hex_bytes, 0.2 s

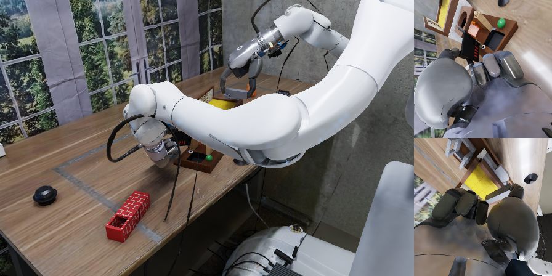R 105 367 1001, -1 100 1, 91 1 -41, 74, tips -79 -119 230, -81 -209 230, -38 -144 129, -10 -143 128, 2 -156 117. L -96 450 865, 62 8 78, -16 99 2, 20, tips -61 149 220, -61 179 222, -30 148 125, -9 148 127, 6 160 114. Camera 550, 0 48 88, 100 0 0

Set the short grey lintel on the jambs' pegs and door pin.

6B075D80B80A8057FF6048008008008008008008008008008008008008008008007EB846823855736739F1D800800800800800800800800800800800800800800800
